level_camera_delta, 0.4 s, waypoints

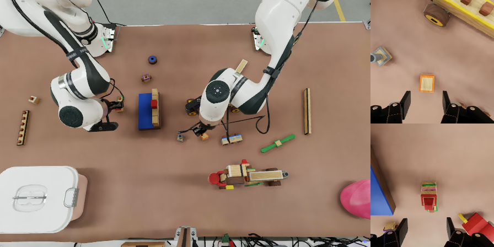R -364 824 410, -3 84 54, -100 1 -7, 63. L 78 837 278, -1 100 0, 85 1 53, 52. Camera 933, -2 94 35, 100 2 0

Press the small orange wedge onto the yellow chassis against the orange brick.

R500500500500500500501 L497517496501505499499
